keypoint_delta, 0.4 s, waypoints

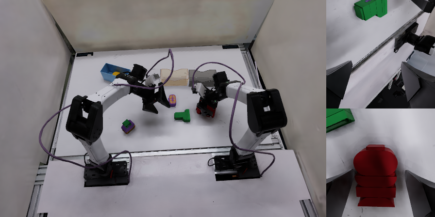R 207 904 505, -51 85 16, 31 1 95, 85. L -25 794 443, 72 69 -3, 69 -72 -3, 84. Camera 936, -2 88 48, 100 2 0

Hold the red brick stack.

R499504497504502498503501498 L522493514511463475530488504
